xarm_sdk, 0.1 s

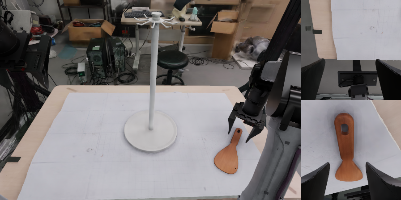R 319 -366 39, -4 2 -100, -61 -79 1, 60. L 277 269 295, 45 -1 -89, 0 -100 1, 86. Camera -91 -6 548, 77 -5 -64, -4 -100 3
right.set_servo_cartesian([319.5, -366.1, 38.8, 179.4, 2.3, -37.9])
right.set_gripper_position(585)
left.set_servo_cartesian([277.1, 269.3, 295.3, 179.5, -26.7, 0.0])
left.set_gripper_position(843)

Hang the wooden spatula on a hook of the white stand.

right.set_servo_cartesian([327.0, -370.3, 35.9, 179.9, 0.7, -36.8])
right.set_gripper_position(597)
left.set_servo_cartesian([277.0, 269.3, 295.3, 179.6, -26.6, 0.0])
left.set_gripper_position(847)
